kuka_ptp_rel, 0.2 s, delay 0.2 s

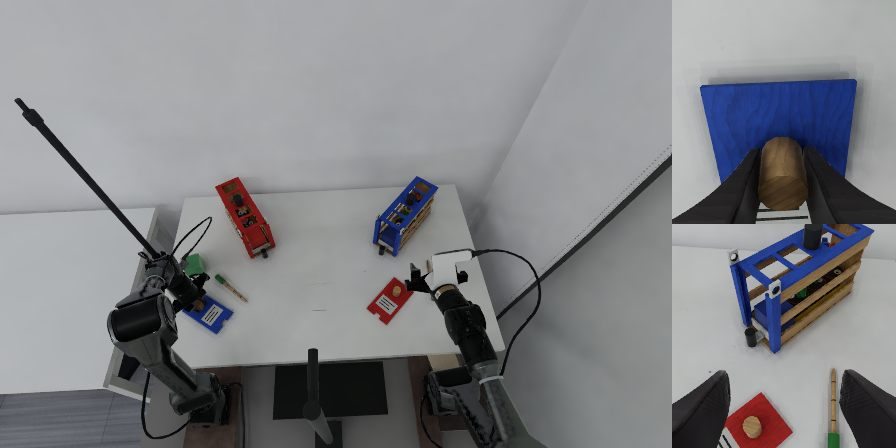R joints 8 43 -31 0 26 0, 253 -262 225, 83 9 -55, 11 -99 1, 60. L joints 18 100 -51 -7 50 -34, 260 372 27, -5 -7 -100, 83 -56 0, 22. Camera -150 -37 1032, 56 -1 -83, -4 -100 -2

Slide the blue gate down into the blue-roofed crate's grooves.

R: PTP_REL {A1 2.46, A2 0.37, A3 1.28, A4 -0.80, A5 -4.10, A6 0.81}
R: GRIP(59.7)
L: PTP_REL {A1 -5.96, A2 -2.57, A3 0.37, A4 -1.18, A5 -4.75, A6 3.53}
L: GRIP(0.0)
